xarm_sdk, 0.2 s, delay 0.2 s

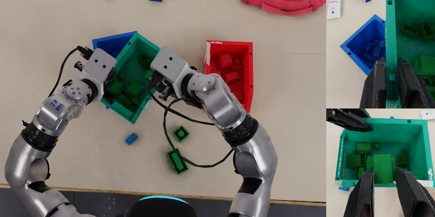R 359 45 210, 32 71 -63, 91 -42 -1, 22. L 383 152 166, 71 -29 -64, -46 -88 -12, 11. Camera 40 -7 1067, 28 3 -96, 11 -99 0
right.set_servo_cartesian([358.6, 45.2, 209.7, -178.7, -50.9, 64.3])
right.set_gripper_position(226)
left.set_servo_cartesian([382.9, 151.8, 166.2, -169.7, -49.2, -35.5])
left.set_gripper_position(115)

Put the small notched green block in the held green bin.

right.set_servo_cartesian([389.4, 75.8, 194.9, -179.2, -54.5, 61.8])
right.set_gripper_position(0)
left.set_gripper_position(0)
